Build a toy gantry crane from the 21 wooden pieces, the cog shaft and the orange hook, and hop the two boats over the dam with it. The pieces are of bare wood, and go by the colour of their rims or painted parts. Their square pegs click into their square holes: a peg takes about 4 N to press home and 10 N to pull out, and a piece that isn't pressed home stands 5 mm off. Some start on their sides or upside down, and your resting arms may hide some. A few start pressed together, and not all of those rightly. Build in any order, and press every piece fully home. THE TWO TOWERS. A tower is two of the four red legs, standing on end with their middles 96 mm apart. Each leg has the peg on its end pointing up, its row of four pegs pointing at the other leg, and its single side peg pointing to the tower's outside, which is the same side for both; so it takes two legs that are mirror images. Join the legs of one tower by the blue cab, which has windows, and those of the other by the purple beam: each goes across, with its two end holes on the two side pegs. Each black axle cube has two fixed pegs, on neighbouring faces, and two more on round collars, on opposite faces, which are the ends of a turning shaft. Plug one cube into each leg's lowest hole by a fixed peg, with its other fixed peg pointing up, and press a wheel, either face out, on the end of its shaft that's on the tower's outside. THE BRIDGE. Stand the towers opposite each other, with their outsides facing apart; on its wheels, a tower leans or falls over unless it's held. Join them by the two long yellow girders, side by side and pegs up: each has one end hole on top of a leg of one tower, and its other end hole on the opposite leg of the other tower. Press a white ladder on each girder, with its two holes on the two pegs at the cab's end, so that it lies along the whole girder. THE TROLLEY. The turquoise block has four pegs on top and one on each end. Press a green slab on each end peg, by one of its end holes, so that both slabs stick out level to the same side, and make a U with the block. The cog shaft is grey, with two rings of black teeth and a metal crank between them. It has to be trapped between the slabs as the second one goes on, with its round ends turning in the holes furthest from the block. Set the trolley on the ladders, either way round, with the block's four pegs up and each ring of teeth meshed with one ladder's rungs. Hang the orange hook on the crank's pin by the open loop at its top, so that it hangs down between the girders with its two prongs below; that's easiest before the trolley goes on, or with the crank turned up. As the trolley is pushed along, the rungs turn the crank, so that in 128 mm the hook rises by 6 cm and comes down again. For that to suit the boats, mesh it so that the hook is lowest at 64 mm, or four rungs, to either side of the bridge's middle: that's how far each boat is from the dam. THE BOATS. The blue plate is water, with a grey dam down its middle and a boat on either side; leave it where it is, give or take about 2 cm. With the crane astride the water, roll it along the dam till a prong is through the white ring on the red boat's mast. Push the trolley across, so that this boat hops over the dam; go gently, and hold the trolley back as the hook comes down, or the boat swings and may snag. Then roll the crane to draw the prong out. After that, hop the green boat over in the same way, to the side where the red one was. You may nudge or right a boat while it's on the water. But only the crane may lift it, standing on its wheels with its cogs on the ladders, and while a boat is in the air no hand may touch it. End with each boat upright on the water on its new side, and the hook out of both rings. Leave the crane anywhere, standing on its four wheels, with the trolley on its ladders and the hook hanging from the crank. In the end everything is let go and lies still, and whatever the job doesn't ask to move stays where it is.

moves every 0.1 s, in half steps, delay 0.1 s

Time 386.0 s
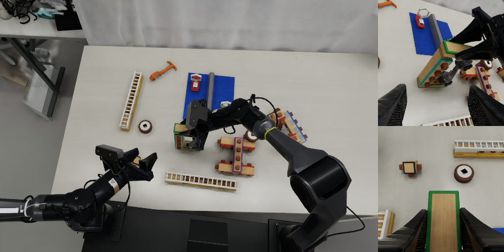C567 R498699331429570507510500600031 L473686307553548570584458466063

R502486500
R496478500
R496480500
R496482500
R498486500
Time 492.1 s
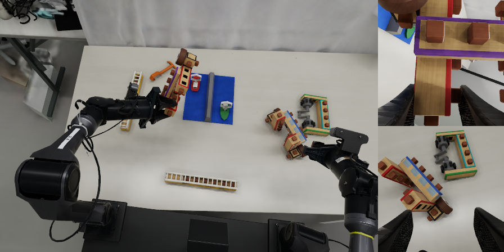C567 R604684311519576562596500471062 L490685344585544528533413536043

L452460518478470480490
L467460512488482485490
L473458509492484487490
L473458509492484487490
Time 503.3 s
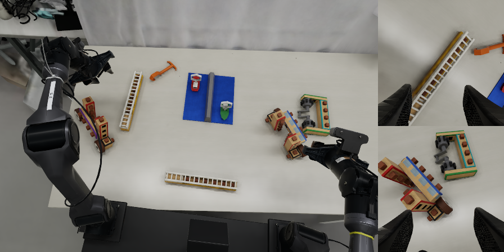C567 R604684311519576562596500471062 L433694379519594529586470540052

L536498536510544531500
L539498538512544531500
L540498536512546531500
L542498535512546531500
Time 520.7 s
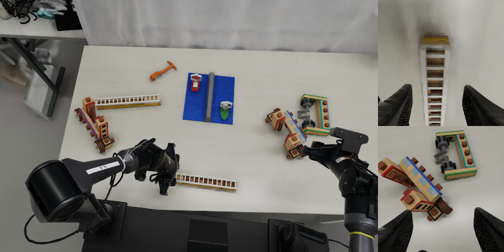C567 R604684311519576562596500471062 L493724299526597498514498599051

L499518494
L497514494
L497514494
L497514492
L497514494
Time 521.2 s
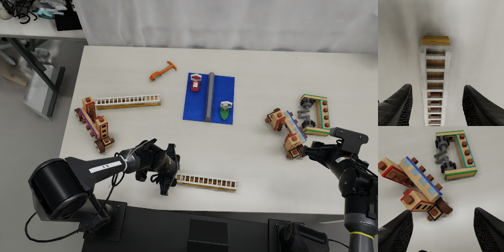C567 R604684311519576562596500471062 L493725299526597498514499599051

L497510494
L498506496
L498504498
hold
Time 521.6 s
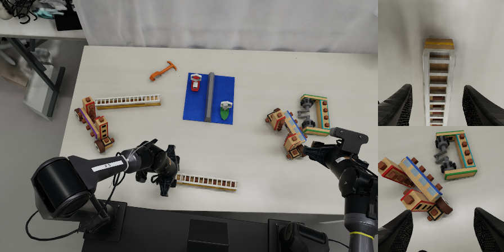C567 R604684311519576562596500471062 L493726298525597497513500599051

hold
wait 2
L506518499
L510532499
L514538498
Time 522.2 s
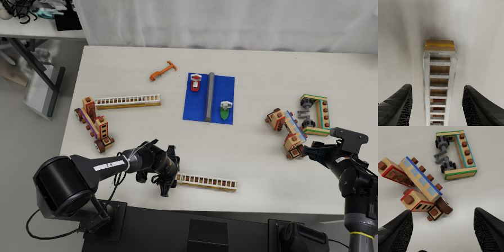C567 R604684311519576562596500471062 L493729298525597496513501599051

L510526501
L508522501
L508520501502500498500
L508520499
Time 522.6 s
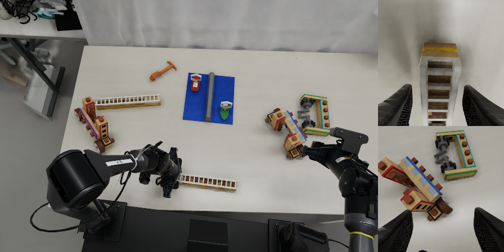C567 R604684311519576562596500471062 L495733298525597496513500599051

L508518499
L504512500
L504512500
L504512500
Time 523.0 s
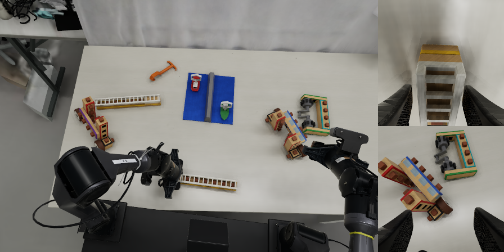C567 R604684311519576562596500471062 L496736298525597497513500599051

L504512498
L504508498
L502506498
hold
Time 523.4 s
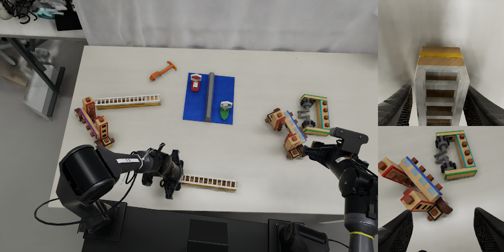C567 R604684311519576562596500471062 L496738298526597497513500599051

hold
L500500500500500498460
L500500500498500498460
L500500500500500500464
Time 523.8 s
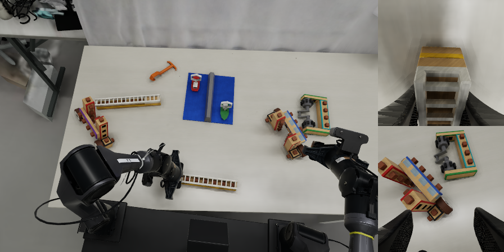C567 R604684311519576562596500471062 L497738297526596497514500599031

L500500500500500500470
L500500502500500500470
L500500502500500500470
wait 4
L498478504500506500490
L495454507500510500490
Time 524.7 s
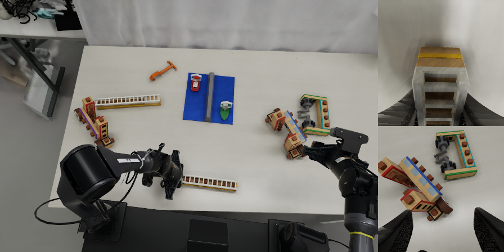C567 R604684311519576562596500471062 L496738297526597497514500599031

L488454519500522500490
L481462530502534500490
L480476535502544500490
L478482535504548498490
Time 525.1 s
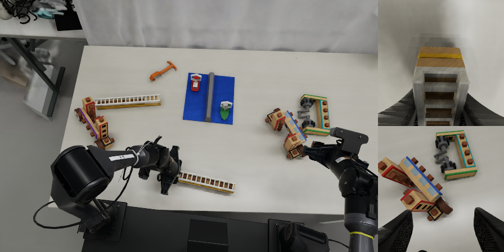C567 R604684311519576562596500471062 L494733300524597493526501597031

L478486537502548498490
L476490535502548500490
L476492535500550500490
L474492533500550500490
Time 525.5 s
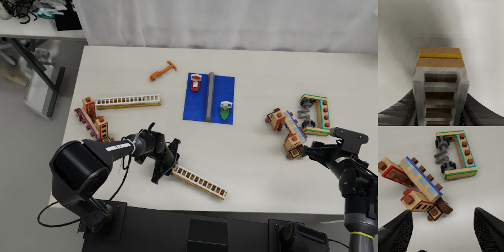C567 R604684311519576562596500471062 L490732307522597487552500585031

L474494533500550500490
L474494533500548500490
L474494535500548500490
L474492535500548500490
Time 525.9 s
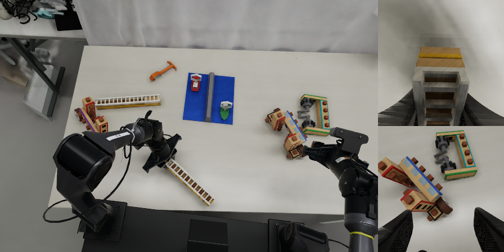C567 R604684311519576562596500471062 L486732312519596481571500571031

L472492535500548502490
L472492533500548502490
L472492533500548502490
L472492533500548500490
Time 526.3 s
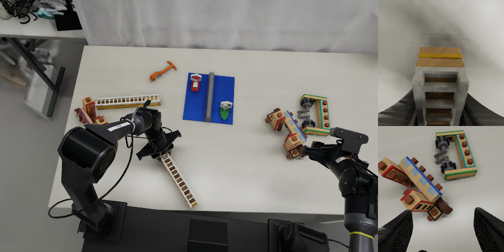C567 R604684311519576562596500471062 L481731319512597477589500546031

L470492534500548500490
L470492534500548500490
L470492534500548502490
L470492534500548502490
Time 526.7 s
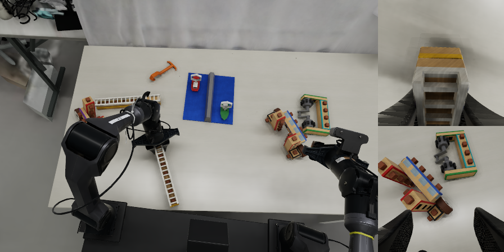C567 R604684311519576562596500471062 L477731324506597475598499522031

L470492534500548502490
L470492534498548502490
L475504527498538502490
L480514520498528500490
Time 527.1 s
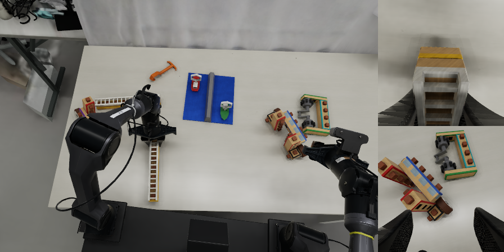C567 R604684311519576562596500471062 L473732330500597474600499496031

L485518514500518500490
L491516511500514500490
L495510513502510500490
L497508512502506500490
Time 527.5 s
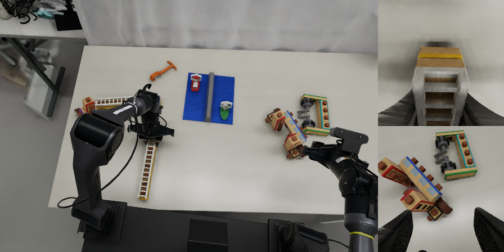C567 R604684311519576562596500471062 L471735330497596472599500487031

L499506510
L499506510
L499506508
L499506508
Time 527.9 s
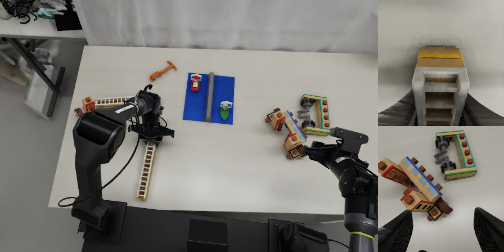C567 R604684311519576562596500471062 L471737331497596473599500486031

L499506508
L499502506
L499502506
L499502506502500500509
L499502506
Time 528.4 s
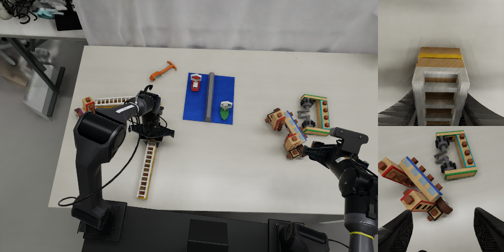C567 R604684311519576562596500471062 L471738331497596473599500486031

L499502506502500500520
L499502506504500500520
L498500504502500500511
hold
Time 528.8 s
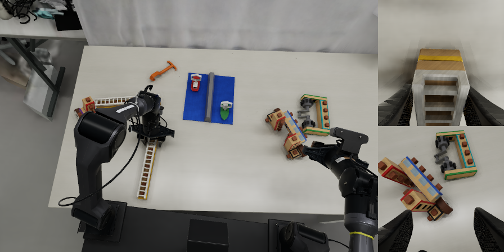C567 R604684311519576562596500471062 L471738331497596473599500486051

hold
hold
hold
hold
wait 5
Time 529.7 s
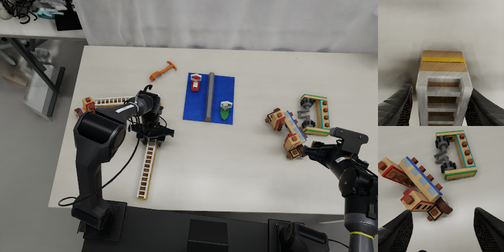C567 R604684311519576562596500471062 L471738332497596474599500486051

hold
R529506507501502488532 L502482504
R558512512501506476532 L503466508
R574512516503506470518 L503456512
R582518517500504466500 L504442520504500498500
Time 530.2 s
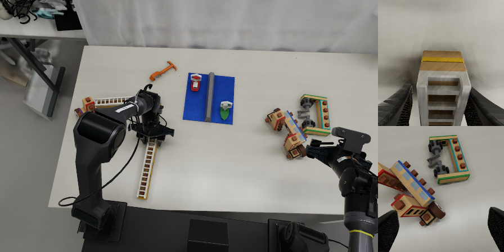C567 R611685312527574562595491469093 L471736333496596474599500486051

R585518519500502462500 L507434527508498497500
R572514516498500466500 L509440525508498497500
R566516515498494466500 L520438534513500492500
R564518517498490468500 L529434543517500488500
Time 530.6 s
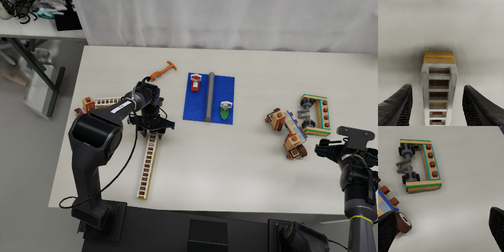C567 R624689315541569560591474469093 L472728338498598478599499485051

R558518517499488470500 L533434545520500486500
R548524519499482470500 L555446524520506480500
R541530522498476468500 L577458503519510472500
R530528519497476474500 L578470497515510472500
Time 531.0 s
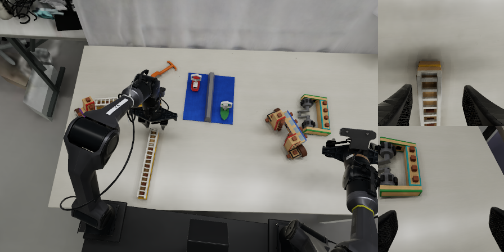C567 R633693317546562563588460476093 L478721343506599489598492483051

R516530518498472478500 L587476484516512468500
R504536520498468484500 L590478476516512468500
R496536519499470488500 L586480474515510470500
R482540516501466494500 L589474472516510468500
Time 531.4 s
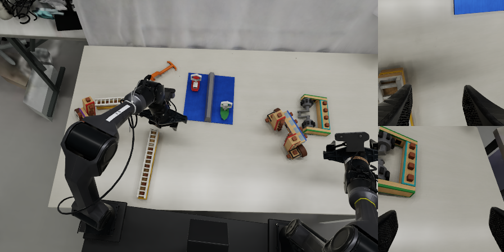C567 R635700320542559569586449491093 L490719340520598496595479475051

R471544513504464498500 L591472467518510466500
R469540512502468500500 L581472471516508468500
R457540509503466506500 L581468469520506467500
R448540506505464509500 L582462464522504465500
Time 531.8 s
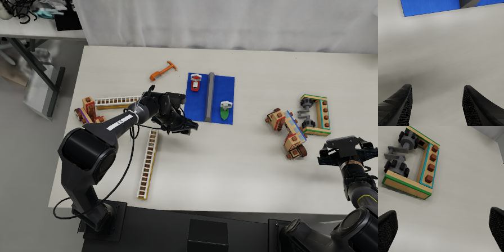C567 R632706322531558575586449504093 L500718336533594503590469469051

R452532503505468509500 L571464470521504471500
R439530499506466515500 L567460466525500469500
R429530496508466519500 L566456462530498466500
R414528490511462527500 L554454458537492468500
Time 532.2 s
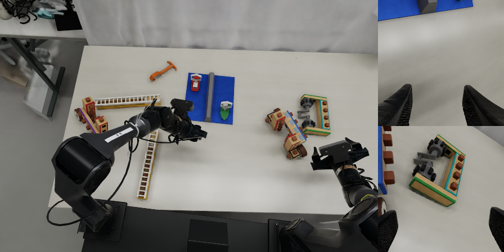C567 R624711322513557581587454518093 L511714331547587513584461462051

R408524486513462529500 L537454457539488471500
R407516495514464531500 L502462464542480481500
R406514503514466531500 L472470469541476489500
R438508503510478521500 L445482478538474498500
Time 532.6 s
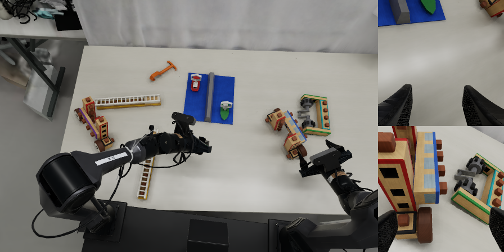C567 R608716321484551585589469535093 L513710323555575538582462457051

R466502502507488509500 L429488482533474504500
R484498500502494504500 L438492489525478505500
R488500499 L435496491519480510500
R490500499 L428500490518480514500
